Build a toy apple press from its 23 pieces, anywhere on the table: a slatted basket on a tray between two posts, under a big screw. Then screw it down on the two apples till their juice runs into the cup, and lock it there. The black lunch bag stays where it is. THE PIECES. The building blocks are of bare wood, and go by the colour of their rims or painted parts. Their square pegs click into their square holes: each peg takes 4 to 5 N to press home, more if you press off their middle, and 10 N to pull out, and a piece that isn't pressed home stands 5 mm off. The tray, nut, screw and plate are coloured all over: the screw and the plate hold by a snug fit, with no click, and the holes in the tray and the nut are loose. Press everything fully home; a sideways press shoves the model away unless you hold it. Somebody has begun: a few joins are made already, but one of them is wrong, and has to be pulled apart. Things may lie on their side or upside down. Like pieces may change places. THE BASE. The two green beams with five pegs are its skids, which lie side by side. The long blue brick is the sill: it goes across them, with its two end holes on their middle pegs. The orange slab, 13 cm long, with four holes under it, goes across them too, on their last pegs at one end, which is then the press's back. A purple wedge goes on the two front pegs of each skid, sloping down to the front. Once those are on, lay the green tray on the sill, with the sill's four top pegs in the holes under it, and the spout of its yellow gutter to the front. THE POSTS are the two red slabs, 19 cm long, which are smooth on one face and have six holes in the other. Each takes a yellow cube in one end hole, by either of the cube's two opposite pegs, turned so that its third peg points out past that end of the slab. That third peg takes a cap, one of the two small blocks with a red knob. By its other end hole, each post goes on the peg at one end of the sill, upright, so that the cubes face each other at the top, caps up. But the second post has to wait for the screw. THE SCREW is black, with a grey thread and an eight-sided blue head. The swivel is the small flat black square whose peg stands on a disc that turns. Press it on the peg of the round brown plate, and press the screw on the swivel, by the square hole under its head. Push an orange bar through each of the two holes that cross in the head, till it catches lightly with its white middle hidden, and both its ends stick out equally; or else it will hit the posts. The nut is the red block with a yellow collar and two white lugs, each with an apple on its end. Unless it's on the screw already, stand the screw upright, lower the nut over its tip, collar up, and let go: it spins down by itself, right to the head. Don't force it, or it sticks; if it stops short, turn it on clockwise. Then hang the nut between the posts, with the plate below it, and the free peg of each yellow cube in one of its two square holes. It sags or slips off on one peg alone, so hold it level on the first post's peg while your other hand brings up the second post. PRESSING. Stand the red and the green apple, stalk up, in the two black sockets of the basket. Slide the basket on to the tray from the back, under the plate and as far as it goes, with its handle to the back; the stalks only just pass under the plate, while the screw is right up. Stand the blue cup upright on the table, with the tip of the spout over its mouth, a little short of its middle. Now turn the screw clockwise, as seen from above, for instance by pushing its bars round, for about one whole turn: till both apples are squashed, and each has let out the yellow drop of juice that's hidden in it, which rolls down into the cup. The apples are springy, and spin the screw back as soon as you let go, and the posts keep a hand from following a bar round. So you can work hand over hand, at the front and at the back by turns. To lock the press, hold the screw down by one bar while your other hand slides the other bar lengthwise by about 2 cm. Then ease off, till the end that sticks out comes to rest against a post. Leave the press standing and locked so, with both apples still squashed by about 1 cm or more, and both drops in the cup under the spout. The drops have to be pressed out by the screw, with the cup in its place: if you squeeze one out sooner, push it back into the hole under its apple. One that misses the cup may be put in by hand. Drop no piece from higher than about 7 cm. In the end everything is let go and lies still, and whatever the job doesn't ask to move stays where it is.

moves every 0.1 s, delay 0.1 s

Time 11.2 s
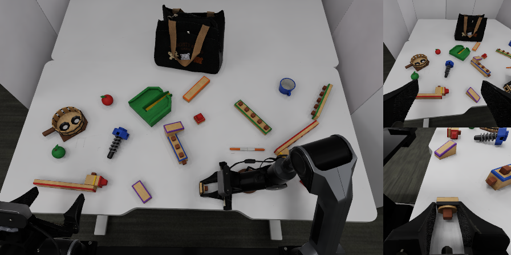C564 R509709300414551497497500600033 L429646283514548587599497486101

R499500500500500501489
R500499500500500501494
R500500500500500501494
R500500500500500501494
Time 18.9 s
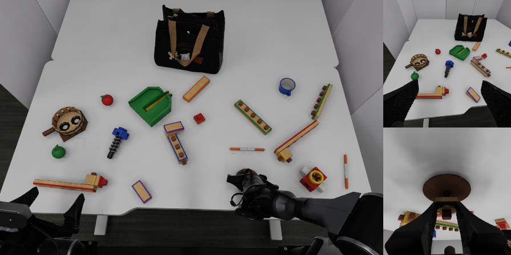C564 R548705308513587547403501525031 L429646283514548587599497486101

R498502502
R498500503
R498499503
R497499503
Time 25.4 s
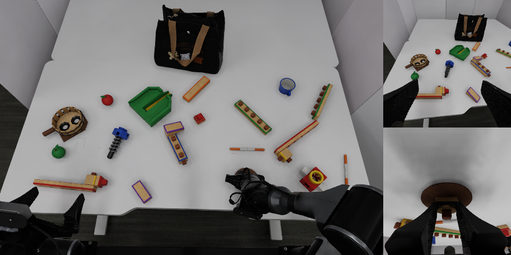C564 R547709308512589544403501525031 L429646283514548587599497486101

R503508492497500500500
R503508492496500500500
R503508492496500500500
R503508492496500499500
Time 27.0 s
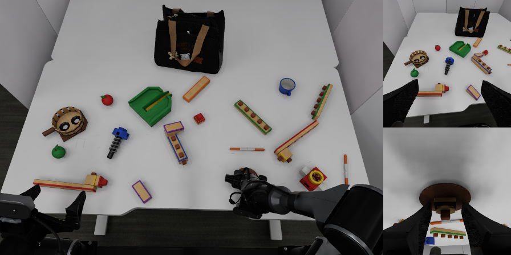C564 R546709309511589545403499525049 L429648286513556582599497486101

R511468490503498495500 L501503539480499503500
R524468499507497492500 L507507540479500502500
R533475513510501492500 L515512536480502500492
R538482521511507494500 L522514532481502498492
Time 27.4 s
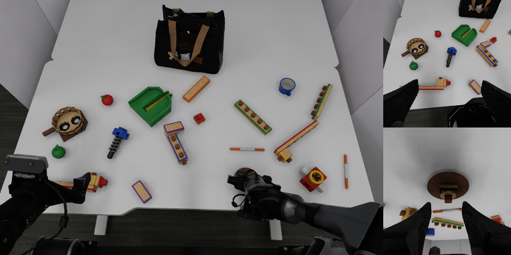C564 R548700307512587548403501522049 L430651297511576564599497487099

R531488519508507496500 L515510523487500499495
R519492515506511500500 L520513520488500498492
R510494513504514503500 L527516519486500497493
R506495511503514505500 L527516517487499497500
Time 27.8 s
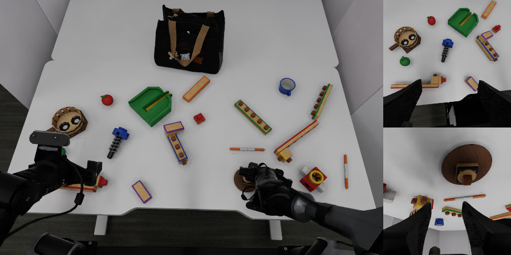C564 R556697312518583553405500531049 L436656304511587548599495487089

R505496512502515505500 L527517518488498498491
R505497511501516505500 L529519520488496499491
R504498511501516506500 L531520521488495500495
R505498511501516506496 L532521522489494501491
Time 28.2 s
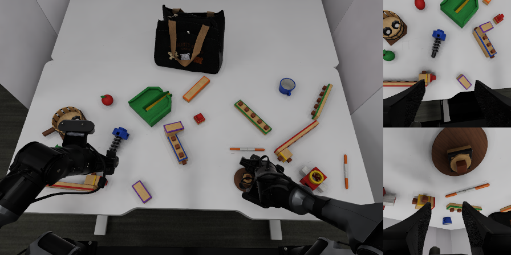C564 R557696317519583553411493544049 L445663309511594533599492490079

R506498511502517506500 L532522522490493503491
R505498511502517506500 L532522523491492503495
R504499507501512504500 L522515516495494502500
R505499508501512504500 L522515516496494502491
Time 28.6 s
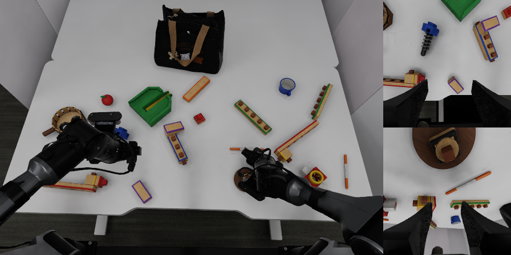C564 R557696320521583551420485558046 L455671315505598521600495499070

R506499509501513504500 L525517518497493502491
R505499511501516506500 L531521521496491503500
R504499507501512504500 L522515515498493502500
R504499507501512504500 L522515516499493502500
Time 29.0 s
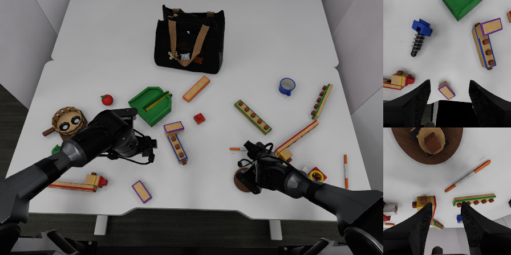C564 R558696324522584549429480567046 L463677319501599516600498508061

R505499508501513504500 L525517518499491502500
R506498511502515506500 L531521521499489502500
R505499507501512504500 L522516515500493501500
R505499507501512504500 L523516515501492501500
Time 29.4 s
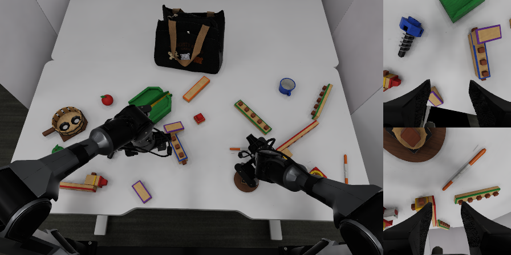C564 R559695327523585548439474575046 L470684324497599513598500518061

R505499509501513505500 L526518518501490501500
R506499511502515506500 L532521521502488501500
R505499507501512504500 L522515514502492501500
R505499507501512504500 L522515514502492500500
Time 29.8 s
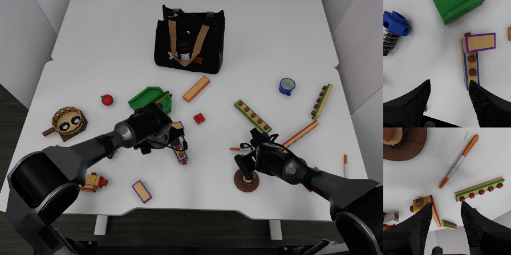C564 R560695330524585547450470581046 L479690329494599513596502529061

R505499509501513505500 L526517517503490500500
R506499511502515506500 L531521521504488499500
R505499507501512504500 L522516514503492500500
R506500509502514506500 L512508508502496500500
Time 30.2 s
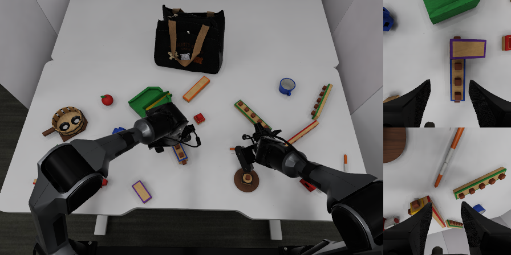C564 R562695334525586545463465586046 L486696334493599514592501540061

R508500513502518508500 L505501503
R510499517503522509500 L503499502
R510499519503523510500 L503500502
R511499519504523511500 L503500501
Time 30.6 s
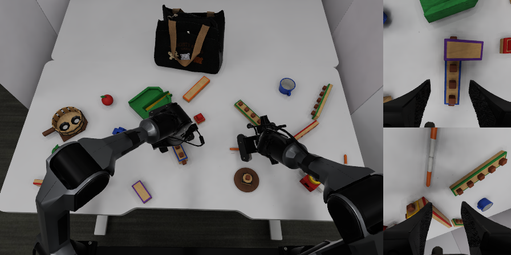C564 R564695339526586544482460590046 L488697335493599515590500543061

R512500518504523510500 L502500501
R512500518504523510500 L502500501
R512500518504523511500 L502500501
R513500518504524511500 L502500501
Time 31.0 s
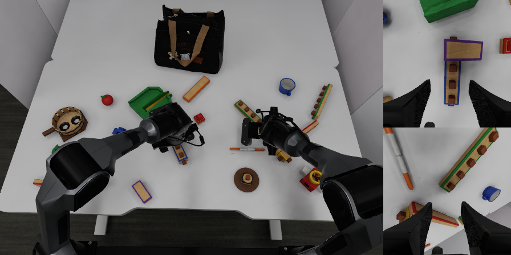C564 R568696345526587542509455589046 L488697335493599515590500543061

R514500518504524511500 L502500501
R515500518504523511500 L502500501
R515500518504523511500 L502500501
R516500518505523511500
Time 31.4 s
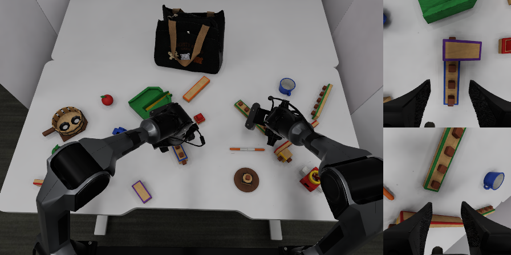C564 R573696352526588540537453580046 L488697335493599516591500542061

R516500518505523511500
R517500517505523510500
R518500517505523511500
R519500517505523511500
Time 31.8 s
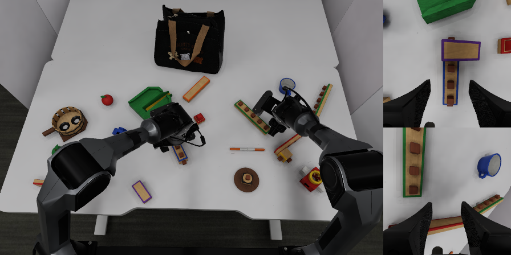C564 R580697358526588539560453565046 L489697335493598516591500542061

R520500517505523511500
R520500517505523511500
R520499516505523511500
R521499515505523511500
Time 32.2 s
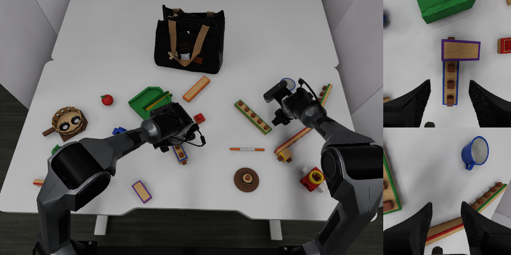C564 R587697364526589539579458544046 L489697335493598516591500542061

R522500515505523511500
R523500514505523511500
R524500514506522511500
R525500513506522511500
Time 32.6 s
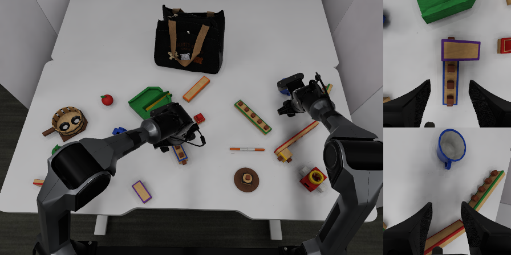C564 R595698370525589539591465520046 L489697335493598516591500542061

R525499513506522511500
R525499514507522511500
R525499513507522511500
R526499512507522511500
